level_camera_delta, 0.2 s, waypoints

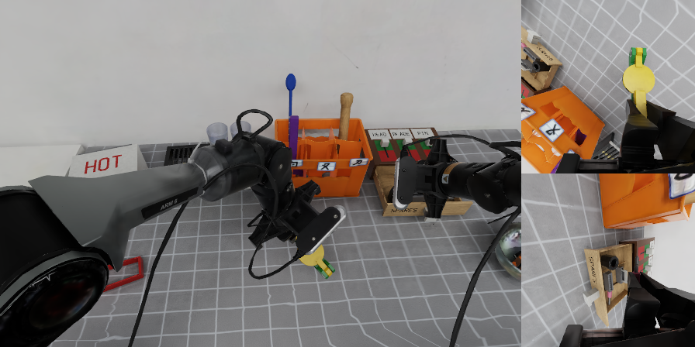R 298 492 417, -6 73 68, 11 -67 73, 11. L 43 496 294, 23 97 9, -76 23 -61, 15. Camera 589, -3 75 66, 100 3 0

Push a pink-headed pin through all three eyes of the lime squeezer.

R468494489510477493489 L504491504502501499485
